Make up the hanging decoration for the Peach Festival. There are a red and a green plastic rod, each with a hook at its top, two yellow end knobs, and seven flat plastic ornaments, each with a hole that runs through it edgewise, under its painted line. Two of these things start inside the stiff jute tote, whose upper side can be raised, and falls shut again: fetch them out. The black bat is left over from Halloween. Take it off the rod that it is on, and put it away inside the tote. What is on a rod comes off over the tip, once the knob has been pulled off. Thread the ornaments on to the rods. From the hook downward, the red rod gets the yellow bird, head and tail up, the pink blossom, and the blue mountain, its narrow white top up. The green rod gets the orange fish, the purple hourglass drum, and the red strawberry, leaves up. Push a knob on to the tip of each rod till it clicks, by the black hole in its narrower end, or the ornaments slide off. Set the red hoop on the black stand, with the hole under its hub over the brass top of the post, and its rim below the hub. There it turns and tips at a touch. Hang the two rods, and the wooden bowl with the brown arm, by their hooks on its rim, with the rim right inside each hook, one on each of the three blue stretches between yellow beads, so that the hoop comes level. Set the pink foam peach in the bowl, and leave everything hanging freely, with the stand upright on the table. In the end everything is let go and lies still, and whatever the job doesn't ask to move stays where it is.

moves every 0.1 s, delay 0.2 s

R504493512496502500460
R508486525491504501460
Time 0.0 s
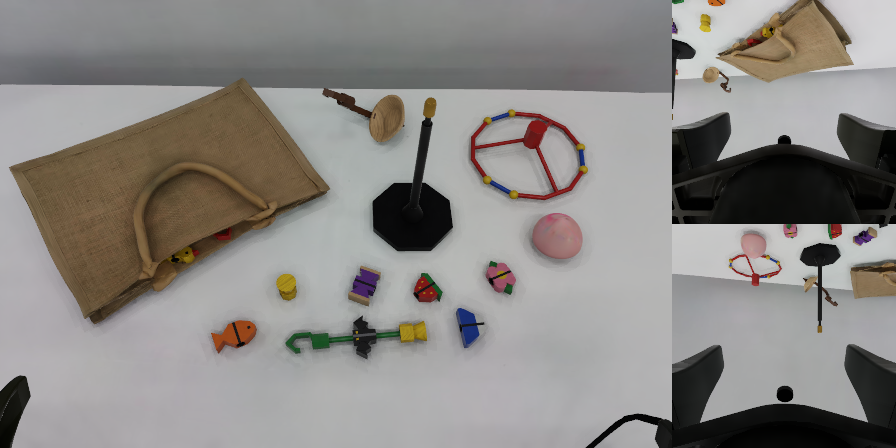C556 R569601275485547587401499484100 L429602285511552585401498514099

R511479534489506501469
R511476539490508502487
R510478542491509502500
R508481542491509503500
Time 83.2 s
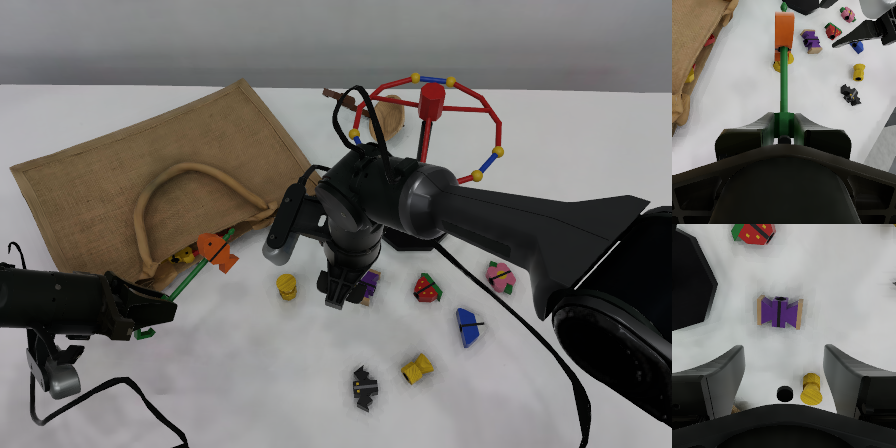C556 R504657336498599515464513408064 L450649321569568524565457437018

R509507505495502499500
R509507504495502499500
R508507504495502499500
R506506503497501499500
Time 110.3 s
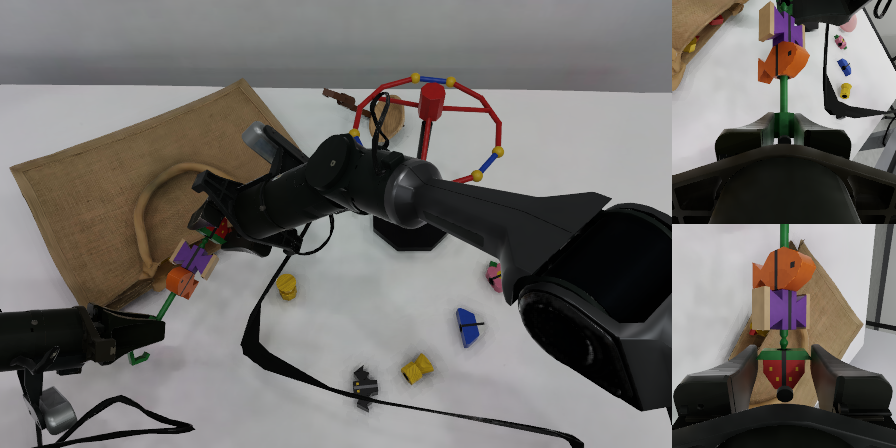C556 R461644341426565516437424518042 L447650315575558532565442452017

R497501494
R496501494
R496501494
R497501494
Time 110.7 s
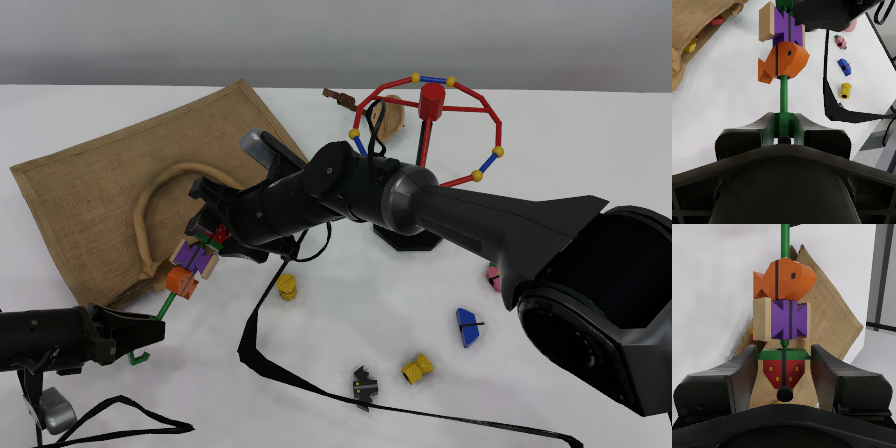C556 R460644339426565516437424518042 L447650315575558532565442452017

R498501496
R499500498
hold
hold
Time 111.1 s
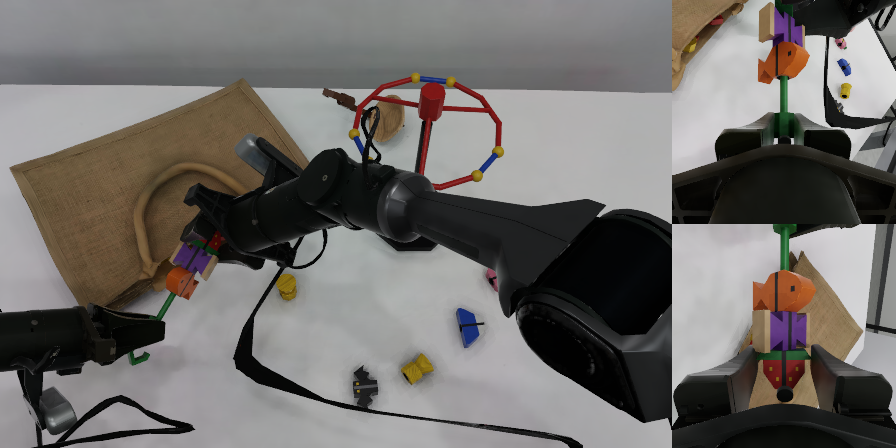C556 R459645337426565516437424518042 L447650315575558532565442452017

hold
R497502493
R493503486
R490505480
R489505477
R493503485500499500522
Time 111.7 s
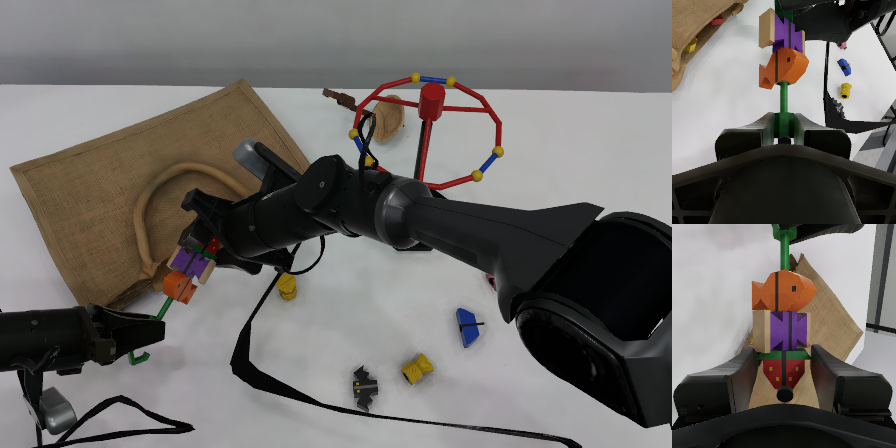C556 R458645335426565516437424518042 L447650315575558532565442452017

R496501493500500500522
R499500498500500500518
hold
hold
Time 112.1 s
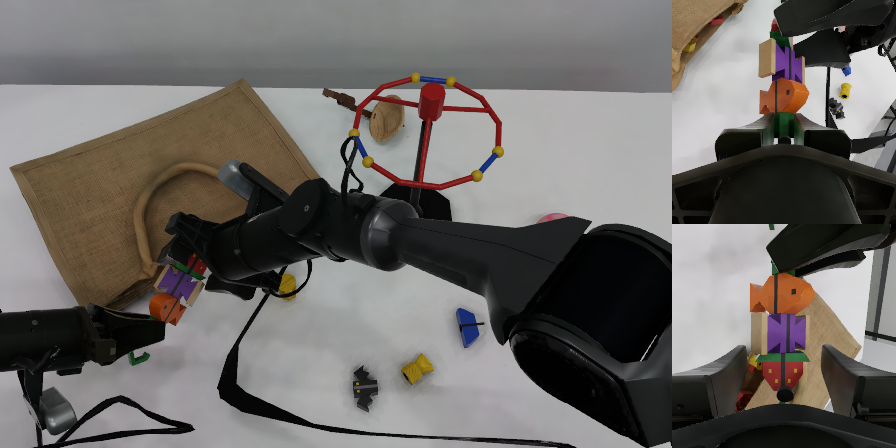C556 R455646330426565515437424517060 L447650315575558532565442451017

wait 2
R512491500
R524482500499501500500
R530476500498502500500
R533475505497505501500 L492498490501506501490
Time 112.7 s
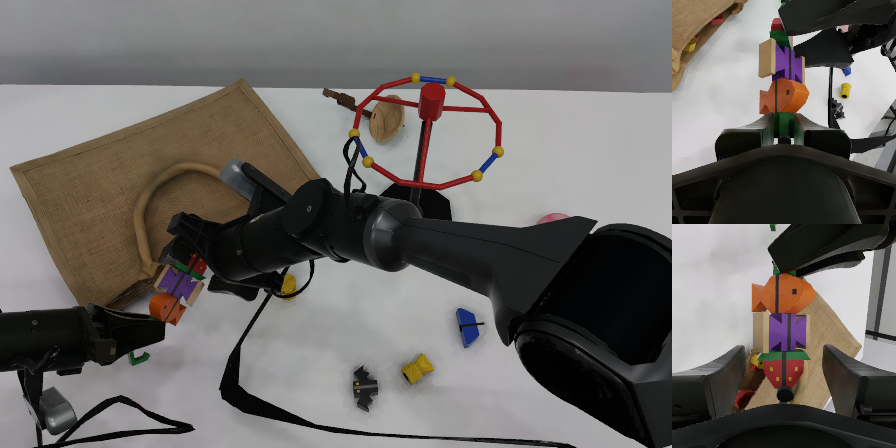C556 R457645329426566516437425518062 L447650315575558532565442452017

R535476507495507501500 L484497480501511502490
R533480508494508501500 L481495474502515503490
R536482506494508500500 L487495474503517503490
R538483503494508498500 L493495475503518504490
